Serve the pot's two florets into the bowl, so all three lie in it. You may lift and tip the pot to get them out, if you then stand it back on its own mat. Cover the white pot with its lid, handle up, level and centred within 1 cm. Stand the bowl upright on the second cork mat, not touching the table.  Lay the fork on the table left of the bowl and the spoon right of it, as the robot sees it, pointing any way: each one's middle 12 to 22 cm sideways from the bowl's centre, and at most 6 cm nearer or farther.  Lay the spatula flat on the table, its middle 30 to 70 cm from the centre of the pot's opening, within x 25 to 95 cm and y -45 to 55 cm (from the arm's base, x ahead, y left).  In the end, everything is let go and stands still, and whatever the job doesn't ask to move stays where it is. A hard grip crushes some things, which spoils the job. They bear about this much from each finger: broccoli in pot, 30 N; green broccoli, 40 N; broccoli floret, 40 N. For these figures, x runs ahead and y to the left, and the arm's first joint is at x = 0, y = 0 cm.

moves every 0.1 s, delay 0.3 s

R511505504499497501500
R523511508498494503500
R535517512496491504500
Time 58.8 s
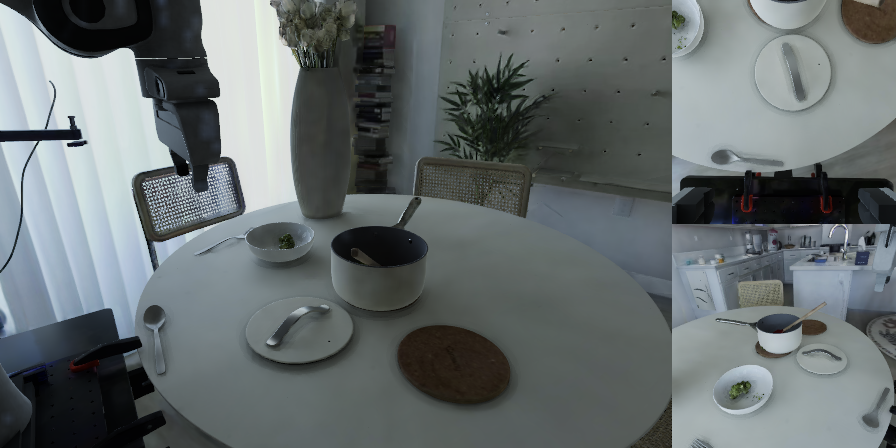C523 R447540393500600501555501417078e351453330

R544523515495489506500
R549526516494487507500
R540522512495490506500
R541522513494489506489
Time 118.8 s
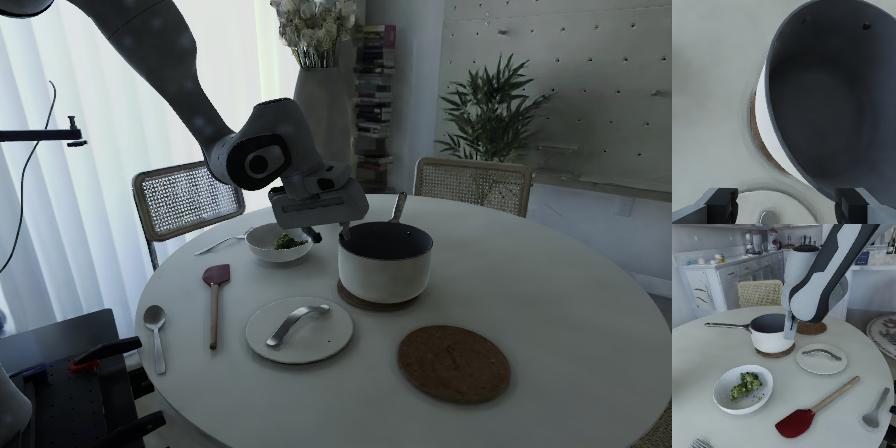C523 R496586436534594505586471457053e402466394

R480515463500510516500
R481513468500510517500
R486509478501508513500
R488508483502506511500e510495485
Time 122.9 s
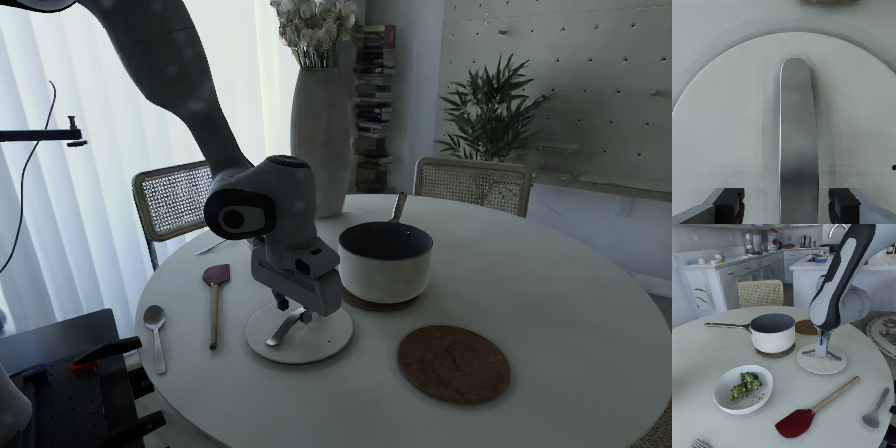C523 R479610409498600501576502435046e414468388

R508508502
R507508502
R505507501
R503504501
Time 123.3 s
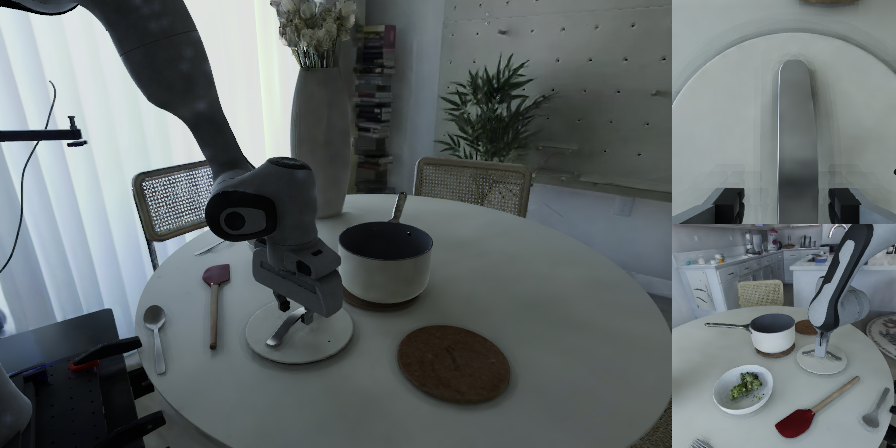C523 R480610410499600501576501435046e415469388

hold
hold
R499497500
R499497500
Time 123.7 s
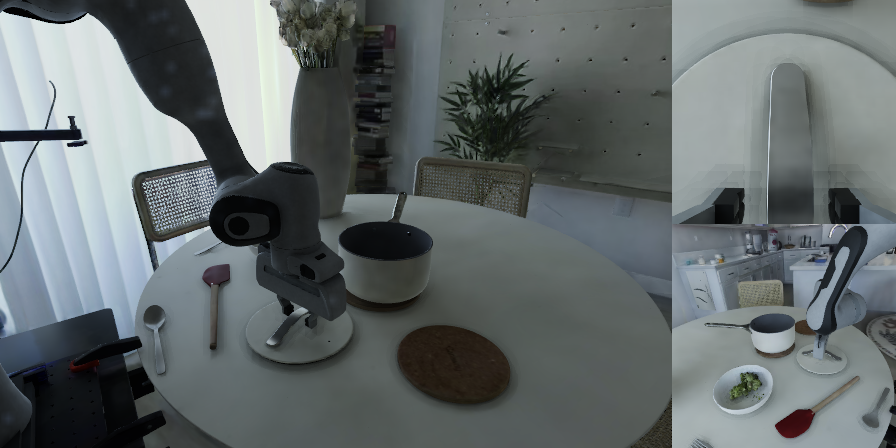C523 R482613410500600500576500435046e416471390

R498497499
R498498499
R498498499
R498498499
R498498499
R498498499
R498498499500501500460
R498498499500501500460
R498498499500501500465
R498498499500500500479
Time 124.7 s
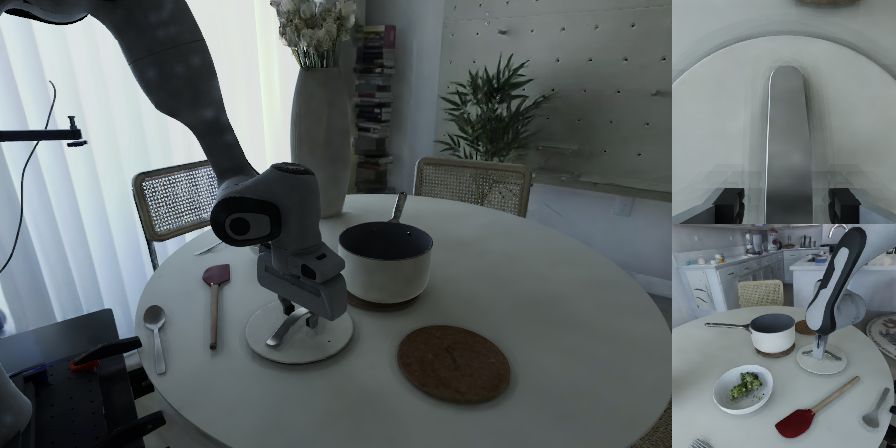C523 R482612410500600500576500435034e416471390

R499498500500500500479
R499498500500500500479
hold
hold
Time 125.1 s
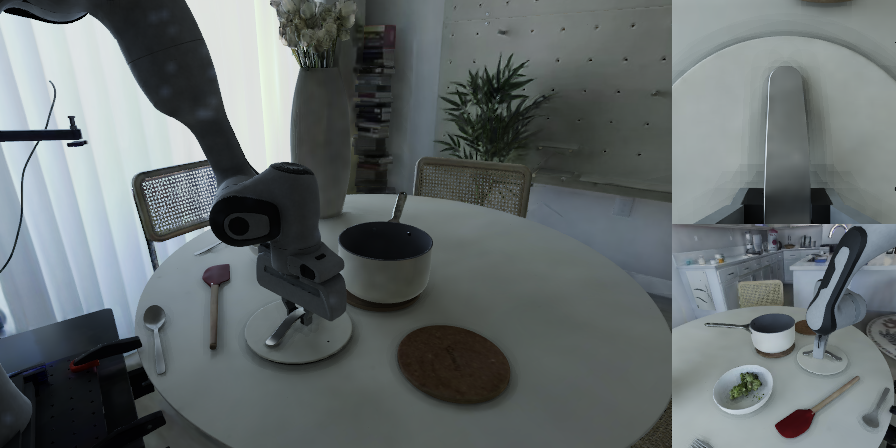C523 R482612410500600500576500435021e416471390

R501498501
R501498502
R501499502
R501499502
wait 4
R501488500
R501477500
R501463499
R498452498
R496446496
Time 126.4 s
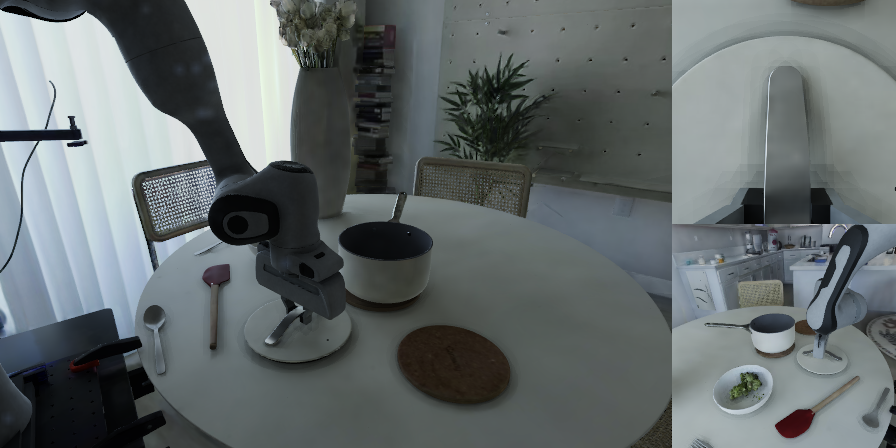C523 R482611411501600500576499435021e414469389

R494443496
R494443495
R494444495
R498446499
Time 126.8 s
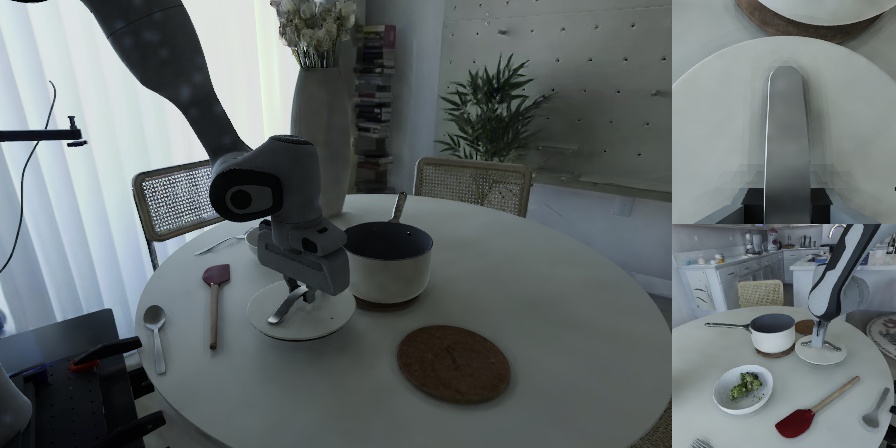C523 R483597411502600500577499436021e408463384

R503448503
R512454510
R522460517
R532470524
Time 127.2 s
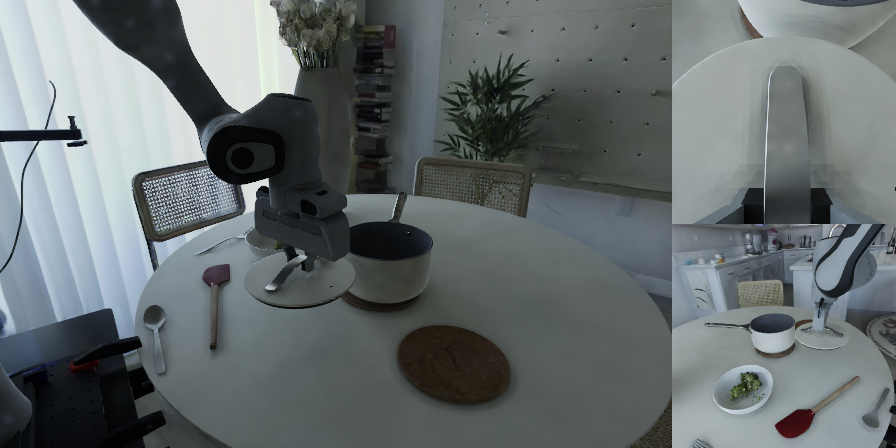C523 R483581412501600501576500436021e402456375

R538480529
R534490524497501500490
R537501526497501501490
R540508529497502501490
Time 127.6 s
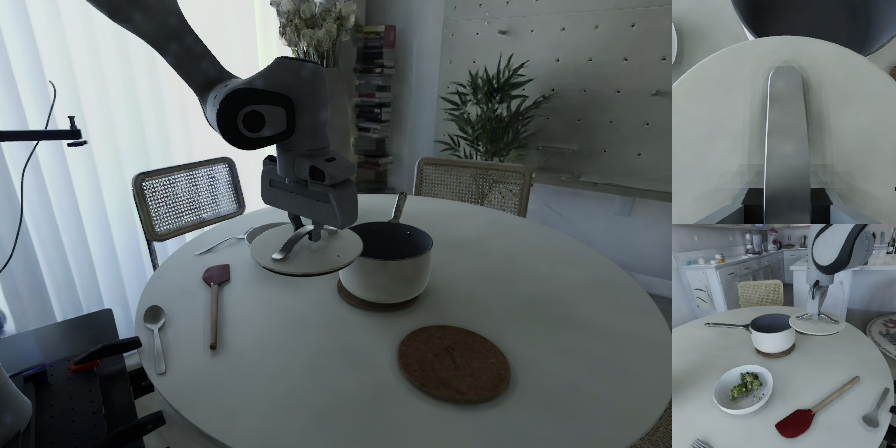C523 R489570418501600503577501436021e400454372

R538510528497501502490
R541511531497500502490
R543511533e532532533
R539510529e530529528
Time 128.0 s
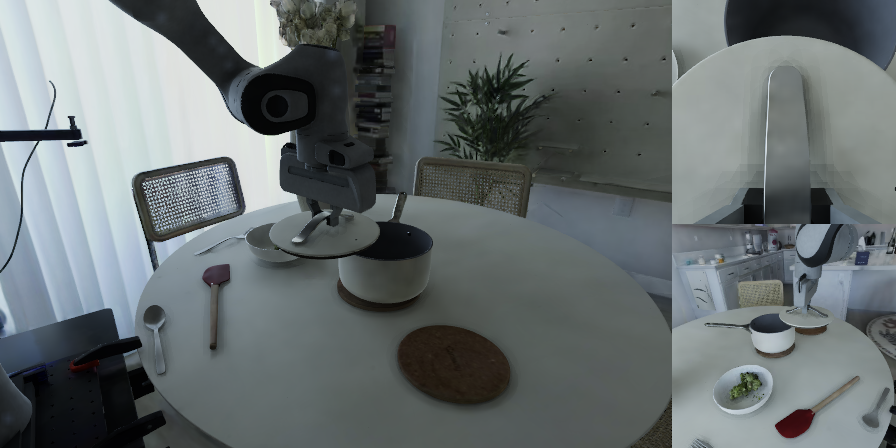C523 R497568424502600502576500435021e404458378

R542511530
R543512531
R536511526
R537513528
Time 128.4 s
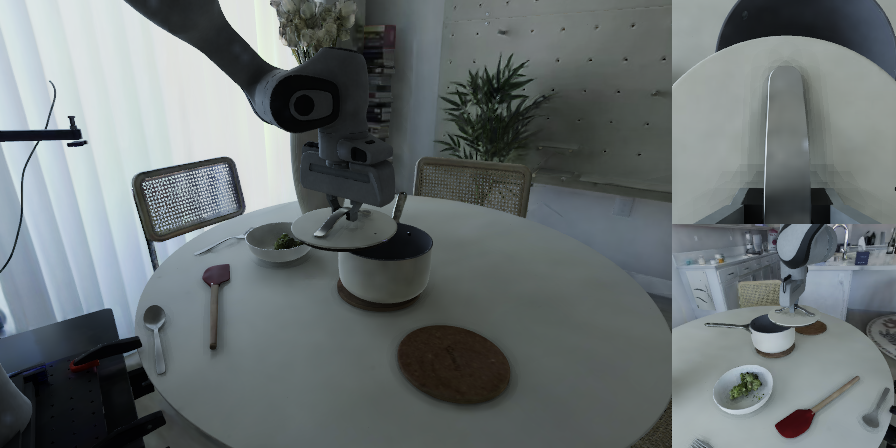C523 R506569432502600501576499435021e410464385

R537515528
R531513523
R530515522
R528516521
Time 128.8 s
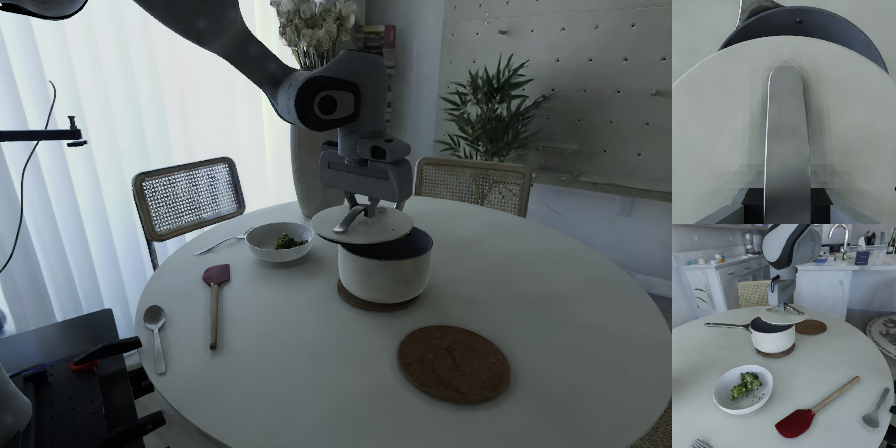C523 R514570439501600500576499435021e415470390

R526516519
R522519516
R518521513
R514522510
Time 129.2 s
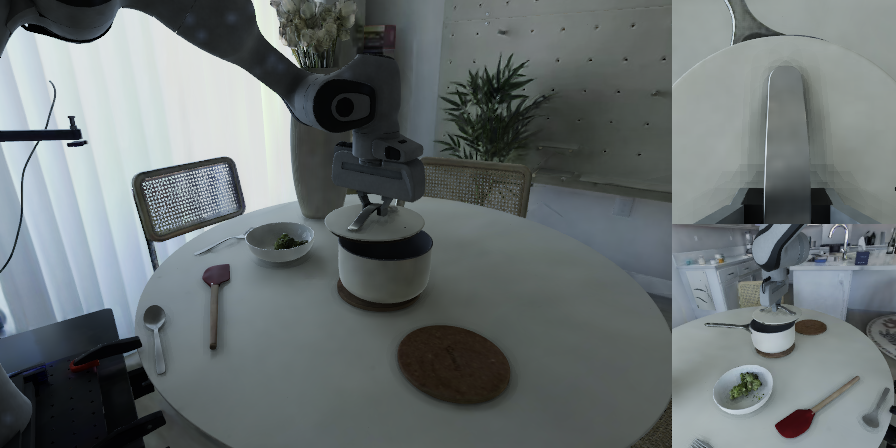C523 R520572444502600500576499435021e420477394

R511519508
R509518506
R508517504
R507515503
